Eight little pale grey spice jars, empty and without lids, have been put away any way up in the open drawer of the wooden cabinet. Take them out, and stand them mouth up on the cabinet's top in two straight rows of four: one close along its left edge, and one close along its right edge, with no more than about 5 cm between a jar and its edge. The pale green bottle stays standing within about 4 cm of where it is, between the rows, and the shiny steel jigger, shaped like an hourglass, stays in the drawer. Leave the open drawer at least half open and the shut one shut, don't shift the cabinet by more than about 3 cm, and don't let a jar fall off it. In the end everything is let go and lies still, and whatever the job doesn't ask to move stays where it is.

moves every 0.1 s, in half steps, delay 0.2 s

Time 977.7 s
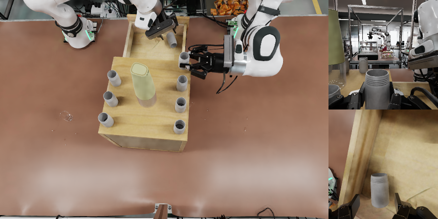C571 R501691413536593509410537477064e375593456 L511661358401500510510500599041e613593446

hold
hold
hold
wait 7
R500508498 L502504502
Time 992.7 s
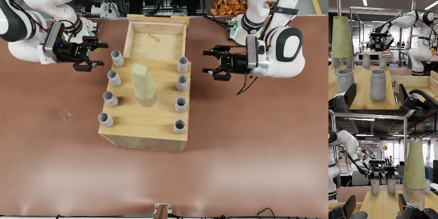C571 R443650358599494489489499401076e353591465 L530662357400500510510499600075e617592449

R518508482504496510500
R520506488504494508500
R522506492504496508500
R524506494504496508500
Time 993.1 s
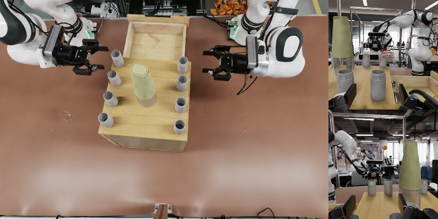C571 R444649354599495489489499401076e355591461 L530662357400500510510499600075e617592449

R522504496504496508500
R520504498504498508500
R518504500504498508500
R514504500504498508500
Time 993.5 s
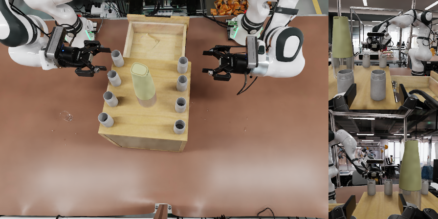C571 R446649353599495490490499400076e356591459 L530662357400500510510499600075e617592449

R512502500504498508500
R512502500506498508500
R512502500506498508500
R512504500504498508500
R510504500504498508500
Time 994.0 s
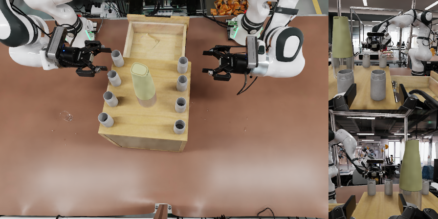C571 R447649353599496491491499400076e356591459 L530662357400500510510499600075e617592449

R510504500504498508500
R510504500504498508500
R510504500504498508500
R510506500504498508500
R510504502504498508500
R506504504502498506500
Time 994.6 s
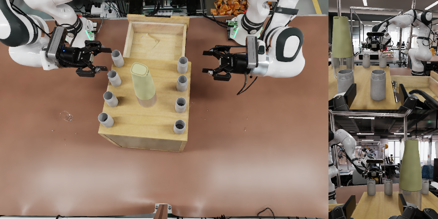C571 R447649352599496490490500400076e356591459 L530662357400500510510499600075e617592449

R502506504
R500506504
R500506506
R500506506
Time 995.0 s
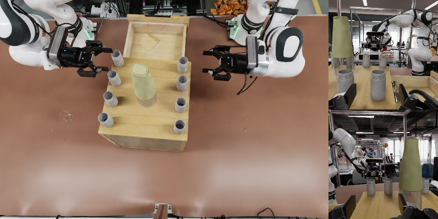C571 R448649352599497490490501400076e356591459 L530662357400500510510499600075e617592449

R500506506
R500506506
R500506506
R500504504
R500502504
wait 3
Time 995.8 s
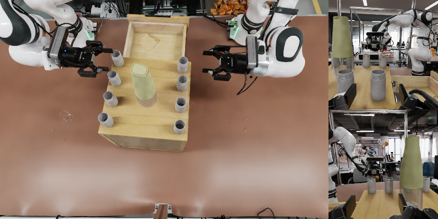C571 R448650352600499491491501400076e356591459 L530662357400500510510499600075e617592449

hold
hold
hold
hold
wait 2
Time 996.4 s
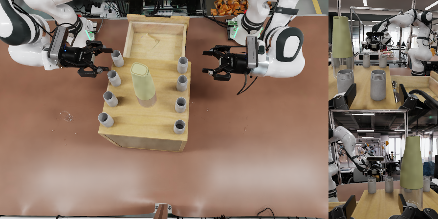C571 R448650352600499491491501400076e356591459 L530662357400500510510499600075e617592449

hold
hold
hold
hold
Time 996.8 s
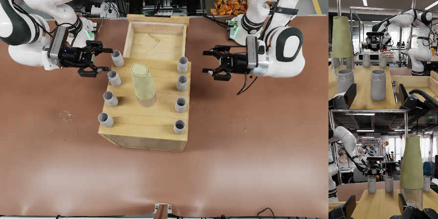C571 R448650352600499491491501400076e356591459 L530662357400500510510499600075e617592449

done
